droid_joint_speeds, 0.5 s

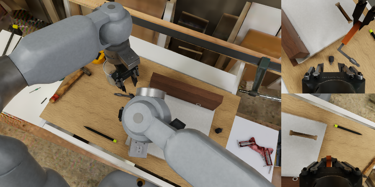R joints -97 -80 103 102 34 27 -58, 324 128 492, 19 28 -94, -32 92 21, 14. L joints 92 66 -50 -90 -69 -10 78, 429 182 447, -10 -19 -98, -88 48 0, 41. Camera 167 18 1161, 34 15 -93, 42 -91 0

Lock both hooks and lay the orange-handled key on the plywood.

[-0.14, -0.02, 0.15, 0.35, -0.78, -0.11, 0.31, 0.93, -0.02, 0.09, 0.09, -0.01, -0.08, -0.07, -0.03, 0.60]
